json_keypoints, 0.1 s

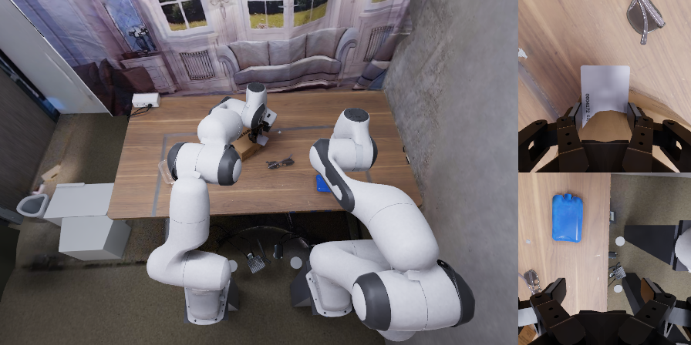R 323 -250 300, -5 2 -100, -100 -1 5, 85. L 657 11 102, 0 0 -100, -87 49 0, 50. Camera -166 43 1245, 48 -2 -88, -6 -100 0
{"right": {"points": [328.5, -252.3, 420.1, 375.0, -250.1, 297.7, 270.1, -250.8, 302.9]}, "left": {"points": [658.0, 11.2, 222.1, 627.0, 28.5, 102.3, 687.9, -5.8, 102.0]}}

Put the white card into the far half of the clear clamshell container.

{"left": {"points": [652.2, 17.8, 220.6, 638.2, 25.2, 100.7, 664.3, 10.9, 100.5]}}
